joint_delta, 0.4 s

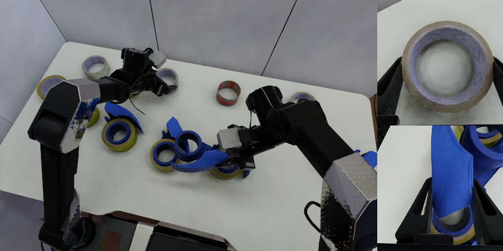R joints 32 122 -109 67 44 -78, 260 -26 135, -28 65 -70, 91 41 1, 38. L joints -9 128 -82 -7 -15 14, 531 199 36, 67 -38 -64, -50 -87 -1, 90. Camera 77 8 690, 41 10 -91, 23 -97 0

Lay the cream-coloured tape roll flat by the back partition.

R500500500500500500462 L500500501496501493508
